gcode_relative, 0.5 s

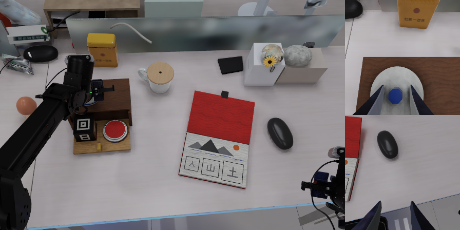R 233 -430 170, 63 -14 -77, -21 -98 0, 39. L 552 187 116, 64 4 -77, 6 -100 0, 36. Camera 30 15 865, 49 -9 -86, -7 -100 7

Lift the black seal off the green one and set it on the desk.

T1 G91 G1 X0.0 Y0.0 Z0.0 A0.0 B0.0 C0.0 S40.2
T2 G91 G1 X-53.9 Y2.9 Z11.4 A-0.2 B5.3 C-0.2 S78.9
